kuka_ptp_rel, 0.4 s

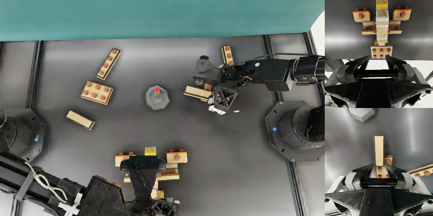R joints -26 -3 49 4 31 -11, 128 -191 31, 7 23 -97, 95 -31 0, 42. L joints -25 27 -20 -1 85 -115, -204 30 143, 1 4 -100, 1 -100 -4, 55. Camera -120 -7 704, 29 -2 -96, -3 -100 1

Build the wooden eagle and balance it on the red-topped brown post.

R: PTP_REL {A1 -0.36, A2 -4.67, A3 -1.23, A4 -0.68, A5 6.18, A6 1.14}
R: GRIP(43.4)
L: GRIP(55.3)
